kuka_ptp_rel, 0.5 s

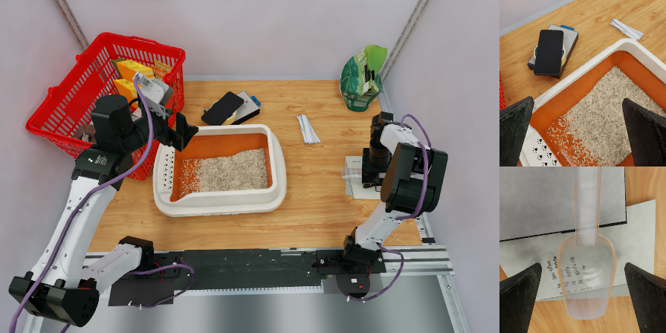R joints -16 99 62 -52 19 87, 280 -412 32, -8 -33 -94, -97 23 0, 88. L joints -14 55 63 -24 24 6, 293 167 325, 75 -61 -27, -63 -78 3, 88. Camera -182 22 934, 48 -3 -87, -3 -100 2

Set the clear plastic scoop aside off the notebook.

R: PTP_REL {A1 0.00, A2 0.00, A3 -0.17, A4 0.15, A5 0.01, A6 0.03}
R: GRIP(17.3)
